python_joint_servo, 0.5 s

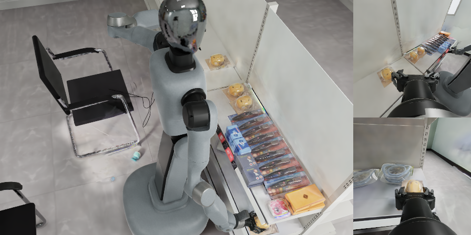R joints -73 66 9 34 38 28 -10, 349 -421 -275, 82 -5 -58, -8 -100 -4, 76. L joints 150 -39 -99 -98 -42 2 67, 260 503 212, 53 -52 -67, -70 -72 -1, 102. Camera -308 -945 1432, 19 62 -76, 96 -29 0
right.servo_j([-1.272, 1.153, 0.149, 0.594, 0.670, 0.492, -0.167])
right.gripper.move(0.076)
left.servo_j([2.615, -0.683, -1.722, -1.707, -0.735, 0.030, 1.168])
left.gripper.move(0.102)

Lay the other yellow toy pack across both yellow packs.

right.servo_j([-1.273, 1.154, 0.149, 0.597, 0.670, 0.494, -0.165])
right.gripper.move(0.057)
